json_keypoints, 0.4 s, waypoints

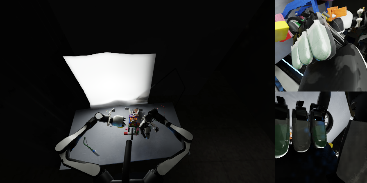R 253 -132 192, -89 39 -24, -38 -35 85, 35, tips 43 100 66, 48 43 74, 19 76 -1, 32 72 -13, 47 73 -29. L 384 106 197, 8 -9 -99, -14 -99 7, 50, tips 12 -109 68, 18 -36 75, 9 -76 -4, 27 -74 -14, 44 -77 -30. Camera -43 -41 1200, 63 -2 -78, -2 -100 1
{"right": {"points": [359.7, -178.4, 220.4, 263.2, -122.4, 168.4, 242.3, -141.6, 215.1], "thumb": [43.3, 100.2, 65.9], "index": [48.5, 43.4, 74.3], "middle": [19.3, 76.0, -1.1], "ring": [32.0, 72.2, -13.0], "little": [46.6, 72.7, -28.7]}, "left": {"points": [373.8, 116.2, 315.9, 378.8, 71.6, 199.4, 388.8, 140.2, 194.2], "thumb": [12.1, -108.6, 67.8], "index": [18.2, -36.0, 75.4], "middle": [9.0, -75.9, -4.3], "ring": [27.2, -74.2, -14.1], "little": [44.4, -77.1, -29.7]}}

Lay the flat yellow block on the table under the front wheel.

{"right": {"points": [322.6, -100.1, 245.3, 220.9, -68.5, 180.8, 199.2, -107.1, 230.4], "thumb": [43.1, 102.0, 66.3], "index": [48.5, 41.3, 74.9]}, "left": {"points": [373.7, 112.8, 317.9, 382.5, 91.1, 199.6, 386.1, 113.4, 198.0], "thumb": [12.1, -108.7, 67.8]}}
